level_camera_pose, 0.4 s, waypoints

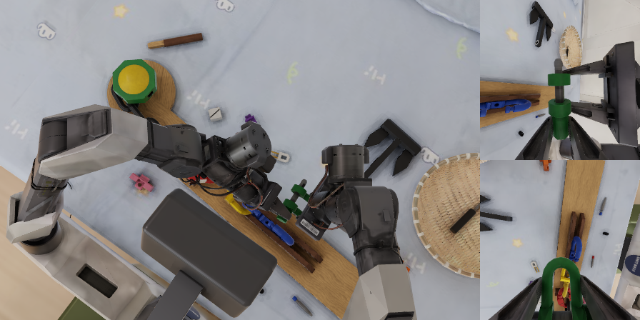R 128 1000 95, -26 96 9, -54 -7 -84, 46. L 79 982 84, 69 56 -47, 50 -83 -25, 20. Camera 1190, 0 98 18, 100 0 0
R532750274474596509446493416046 L520746271569556453550417475020

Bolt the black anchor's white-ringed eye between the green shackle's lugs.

R532750274474596508446493416001 L512745259569556453550417475000
